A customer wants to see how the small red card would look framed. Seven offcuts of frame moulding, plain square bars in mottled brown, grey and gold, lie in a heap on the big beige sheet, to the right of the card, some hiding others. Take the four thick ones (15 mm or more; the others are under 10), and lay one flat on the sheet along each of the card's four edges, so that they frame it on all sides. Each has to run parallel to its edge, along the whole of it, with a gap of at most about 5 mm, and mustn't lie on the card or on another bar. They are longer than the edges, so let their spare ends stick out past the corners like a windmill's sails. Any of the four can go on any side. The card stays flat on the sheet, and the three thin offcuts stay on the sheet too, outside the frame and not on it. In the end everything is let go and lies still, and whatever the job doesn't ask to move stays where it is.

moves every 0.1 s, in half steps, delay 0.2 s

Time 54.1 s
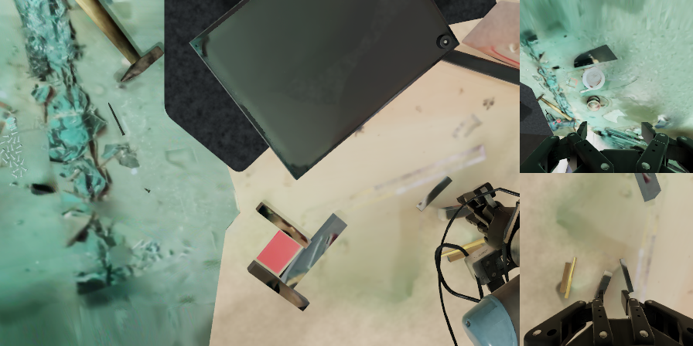C607 R634733176500600500455500589032 L387643181502588547400500505088

R525508482500544500500
R514506488500526500500
R506506492500514500500
R502504494500508500500
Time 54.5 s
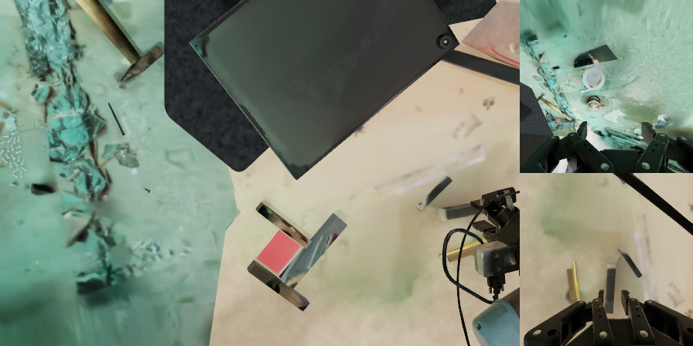C607 R638734173501600500482500598032 L387643181502588547400500505088

R501504498
R499504497
hold
hold
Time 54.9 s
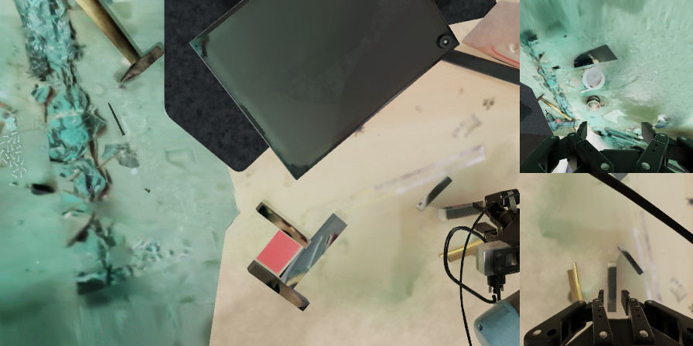C607 R639735172501600500487500599032 L387643181502588547400500505088

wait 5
R496506500
R489512500
R487518499
R485524500
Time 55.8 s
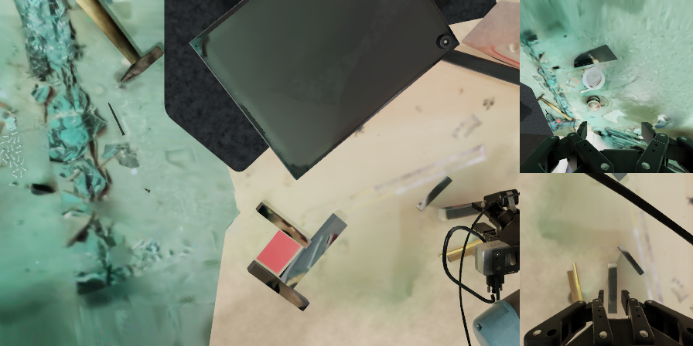C607 R639735172501600500488500599032 L387643181502588547400500505088

R489528500
R491530500
R496528500
R497526501
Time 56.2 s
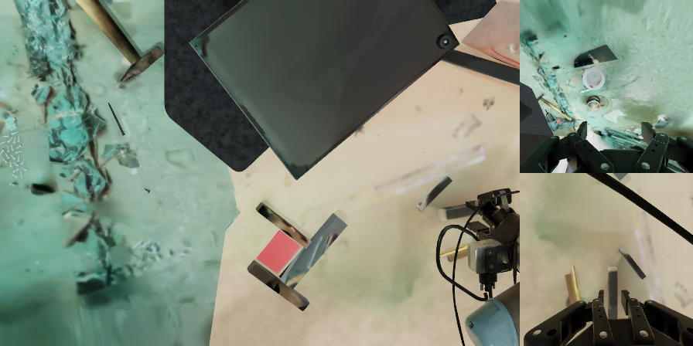C607 R637738172501600500487500599032 L387643181502588547400500505088

R498520499
R498514499
R498508499
R500504500
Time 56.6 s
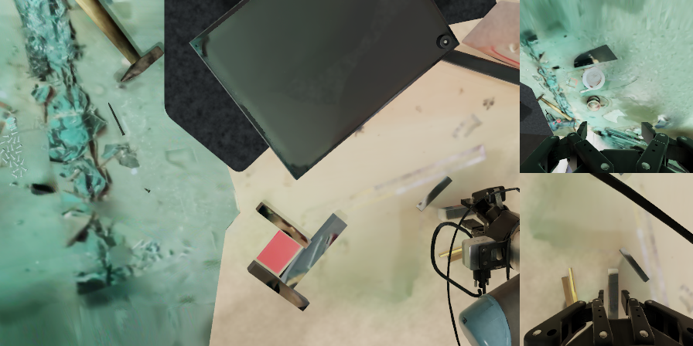C607 R637741172501600500487500599032 L387643181502588547400500505088

R500502500499500502467
R500502500499500502467
R500500500499500502467
hold
